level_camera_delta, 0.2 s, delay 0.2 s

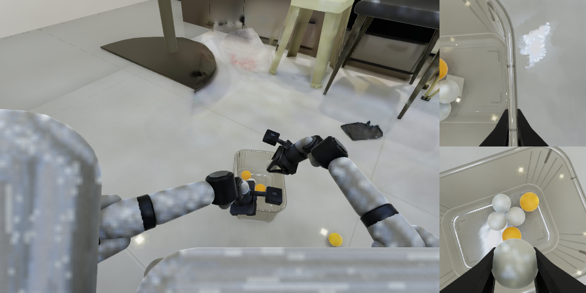R 177 579 464, -50 84 21, 43 2 90, 33. L 96 626 329, 35 94 4, -15 10 -98, 7. Base. Camera 744, 0 72 69, 100 0 0

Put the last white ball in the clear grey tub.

R460535511502490501495 L500500500500500500495
